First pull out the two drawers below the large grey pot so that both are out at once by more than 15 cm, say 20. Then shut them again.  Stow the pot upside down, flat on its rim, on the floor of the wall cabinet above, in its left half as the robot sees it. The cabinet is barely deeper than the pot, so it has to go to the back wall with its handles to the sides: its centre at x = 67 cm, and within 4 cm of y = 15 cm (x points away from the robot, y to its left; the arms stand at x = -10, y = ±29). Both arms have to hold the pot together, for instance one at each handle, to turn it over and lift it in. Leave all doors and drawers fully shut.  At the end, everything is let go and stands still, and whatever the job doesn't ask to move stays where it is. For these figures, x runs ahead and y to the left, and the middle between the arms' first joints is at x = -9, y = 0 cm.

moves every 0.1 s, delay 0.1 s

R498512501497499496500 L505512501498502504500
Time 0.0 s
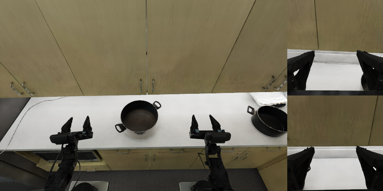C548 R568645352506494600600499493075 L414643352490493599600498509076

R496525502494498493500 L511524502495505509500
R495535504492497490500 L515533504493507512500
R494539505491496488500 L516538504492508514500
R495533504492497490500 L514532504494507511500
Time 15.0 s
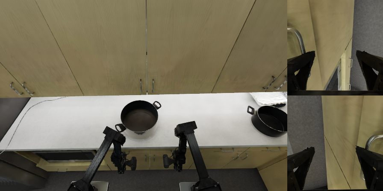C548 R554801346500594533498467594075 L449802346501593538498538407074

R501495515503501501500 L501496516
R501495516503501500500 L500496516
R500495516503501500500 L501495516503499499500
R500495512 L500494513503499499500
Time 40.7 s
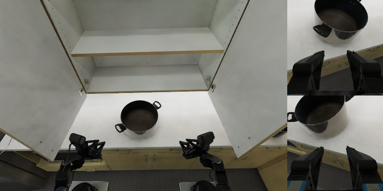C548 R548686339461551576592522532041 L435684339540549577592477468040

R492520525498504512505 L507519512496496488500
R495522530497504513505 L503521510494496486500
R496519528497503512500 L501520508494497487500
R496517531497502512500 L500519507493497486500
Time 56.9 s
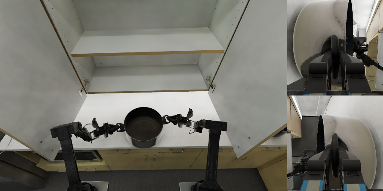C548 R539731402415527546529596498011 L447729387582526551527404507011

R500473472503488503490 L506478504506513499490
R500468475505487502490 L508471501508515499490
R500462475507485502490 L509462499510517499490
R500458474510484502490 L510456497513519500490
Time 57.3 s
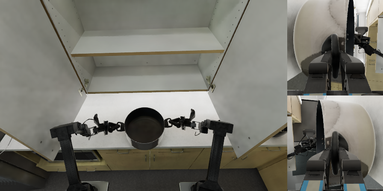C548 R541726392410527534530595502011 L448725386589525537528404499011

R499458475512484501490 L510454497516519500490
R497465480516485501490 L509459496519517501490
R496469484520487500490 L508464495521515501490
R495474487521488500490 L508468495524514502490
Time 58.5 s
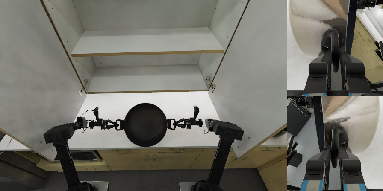C548 R543709378405526516530567568012 L450708377595527513528432433011

R495486492524493497490 L509482494527507504490
R495488494524494496490 L509483495527506504490
R495489495524495496490 L508484497527505505490
R495489496524496497490 L508484498527505504490
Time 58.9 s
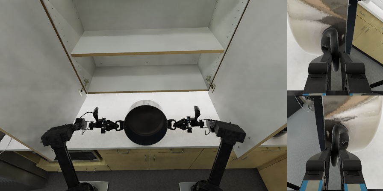C548 R544707375406528518529544585012 L451707374594529516528455415012

R495489497524497498490 L508484499527504504490
R494490498524497498490 L508485500528503503490
R494489499525498498490 L507486500528503503490
R494490499525498498490 L507486501528503503490
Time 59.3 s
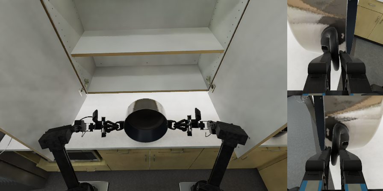C548 R544706374407528523528517594013 L451706373593529522528482406013

R493490500525498499490 L507486501527503503490
R493489499524498499490 L506485500527502504490
R492488498524499498490 L505484501527501504490
R493486497524499498490 L505482499527501504490
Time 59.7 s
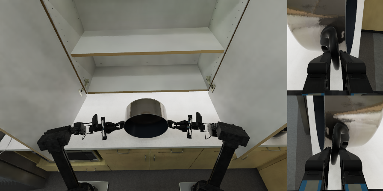C548 R544706373408525530528489595014 L451706372592527529527511404014

R493486496525500498490 L505482499527501503490
R493486495524500498490 L505482498526500503490
R493486495524500498490 L505481498526499503490
R493485496524500498490 L504480498527499503490
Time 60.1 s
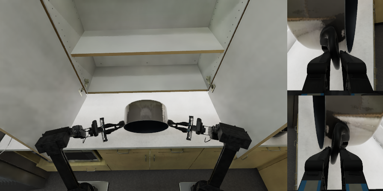C548 R544703371410521537527461588015 L451704371590523537527539412015

R494484496524501499490 L505480497527499503490
R493484494524501499490 L504480497526498503490
R493483494524502499490 L504480497526498503490
R494482494524502499490 L503478497526498503490
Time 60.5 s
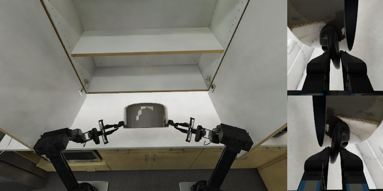C548 R544700370412514545526436572015 L451701369587516546527563427015

R494481495524502500490 L503477497526497502490
R493480494524503500490 L503476497526496502490
R494480494524504500490 L503477496526496502490
R494481494523504500490 L502477497526496501490
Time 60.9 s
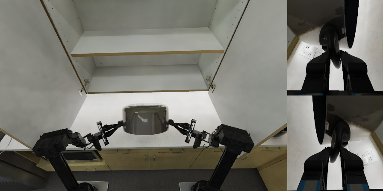C548 R543696368414504551526417550016 L451697367584506553526582449016

R495481495523504501490 L503477497526496501490
R495483498523505501490 L502481499524495500490
R494486501523506502490 L500485502524494500490
R494491503520506503490 L499491505521493499490
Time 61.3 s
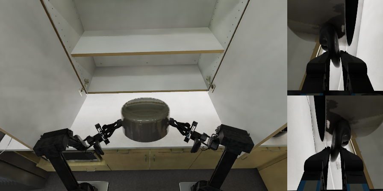C548 R543691367417492556524405522015 L451691367581493558524594478015

R494496505517505504490 L498493508518493498490
R495499504512504504487 L499495506513495498487
R496499504509503504490 L499495506511497497489
R497499505508503504490 L500494506511497497489
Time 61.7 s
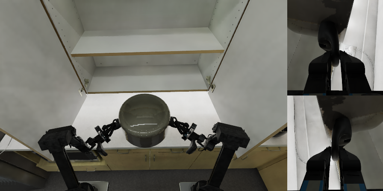C548 R542690368421481558524403500011 L450691368577482561524597499012

R498499503505502504490 L500494505507498497489
R499500501502501505490 L501495503504500497490
R499500500500500505490 L501495502502501498490
R499500500500499504490 L501495501
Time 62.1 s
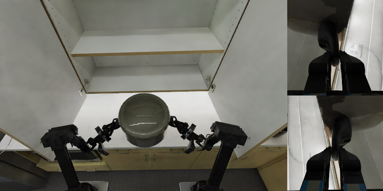C548 R541690369422477559524403493011 L450691369575478562524597506012

R499500500499499504490 L501495501
R498500500499499504490 L501494501
R498500499499499504490 L501495501
R499500499499499504490 L502494501
R499500500499499504490 L501495501
R498500499499499504490 L501495501
R498500499499499504490 L502495501
R499500499499499504490 L502495501
R499500499499499504490 L502495500
R496484504498504504490 L497479505501496497490
R493469508498508505490 L492463509500491497490
R489451511498512505490 L487446513499486497490
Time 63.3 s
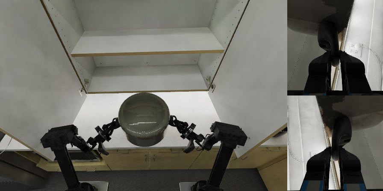C548 R541687370424477561524403494011 L449689370574478564524597506012

R488443512498514504490 L484438515499483497490
R488440516498515504490 L483436518499482497490
R488442519498515504490 L481436521500482497490
R485447526499512504490 L478440528500484497490
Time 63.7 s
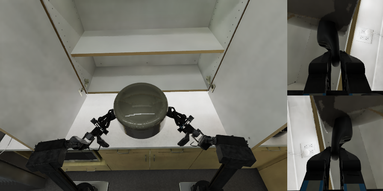C548 R536669376435479573524403493011 L445670376560480577524597506012

R484449532500510505490 L477443534501486498490
R483451540501508505490 L477445541503488498490
R483451544502507504490 L478445545504490498490
R487462545503505504490 L482457545505493498490
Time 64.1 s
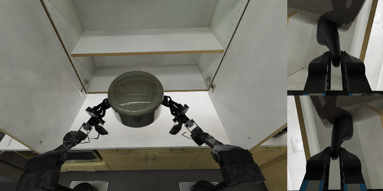C548 R531656387445481581523403493012 L438656387548483586524597506012

R490471544503502504490 L487465545505496498490
R492481541502501504490 L490476541504498499490
R493487542501500504490 L491480542503498499490
R492487543502500504490 L490481544504498499490
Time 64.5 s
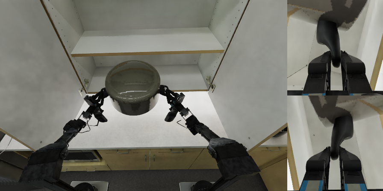C548 R527649400448481583522403491012 L435649401544482588524597507013

R492487541502500504490 L491481542504499499490
R491487542502499504490 L491481542504499499490
R492485543503499504490 L491480543504499499490
R491485540503499504490 L492479540504499499490
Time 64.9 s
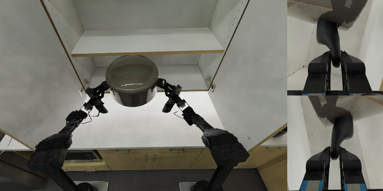C548 R526648414449481584522403492012 L433648415544483588524597507013

R492485540502499504490 L492479540504499499490
R492486542501499503490 L493480542503500499490
R494487532502499503490 L494481532503500499490
R494488532501498504490 L495481532503499499490
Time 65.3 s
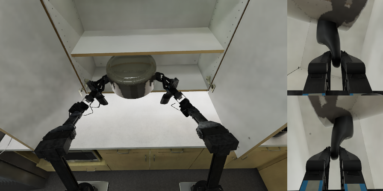C548 R524647428449483584522403493012 L431648428544484589524597505013

R494487536501498504490 L496481536502499499490
R494487540500499504490 L495481540501499499490
R495487540499499504490 L495480541501500499490
R495490531497499504490 L496483532498500499490
